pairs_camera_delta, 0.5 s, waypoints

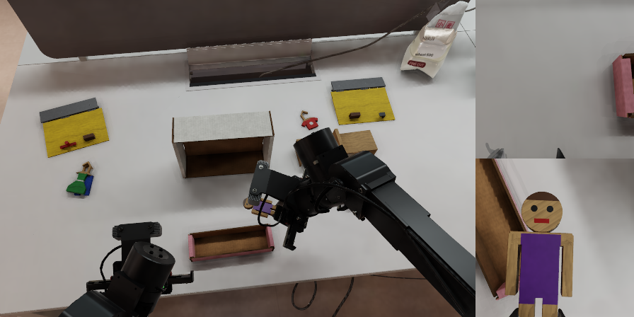R 79 101 671, -42 33 85, 33 -81 48, 19. L -167 202 643, -9 -4 99, 99 -5 9, 26. Camera 756, 0 -50 -87

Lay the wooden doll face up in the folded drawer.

R: position x=-76 y=+36 z=+14 rotation rx=+1.1 ry=-13.0 rz=-16.3 grip=-19 | L: position x=+0 y=+0 z=+0 grip=+1
